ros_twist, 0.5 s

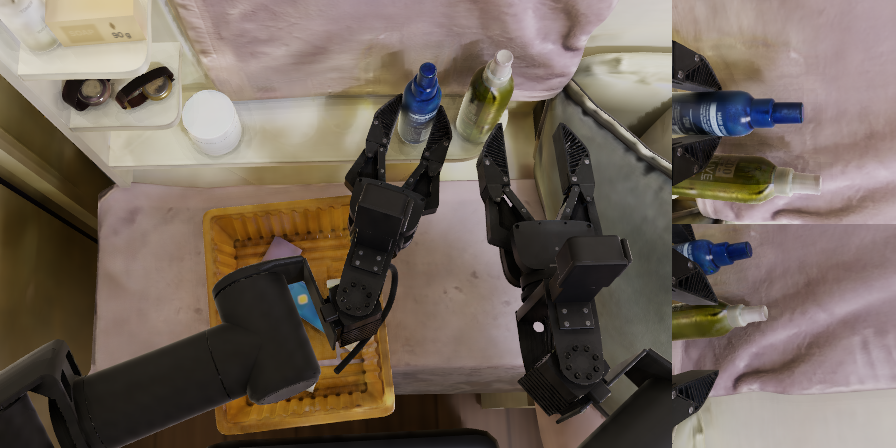R 440 -197 242, 99 1 -16, 0 -100 -7, 60. L 495 -87 179, 93 -33 -14, -33 -94 -1, 41. Camera 165 -4 950, 25 1 -97, -2 -100 -2

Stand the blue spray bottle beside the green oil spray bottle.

right_twist: {linear: {x: 0.000, y: 0.000, z: 0.000}, angular: {x: 0.00, y: 0.00, z: 0.00}}
right_gripper: {position: 0.061}
left_twist: {linear: {x: 0.005, y: -0.001, z: -0.012}, angular: {x: 0.01, y: 0.00, z: 0.00}}
left_gripper: {position: 0.026}
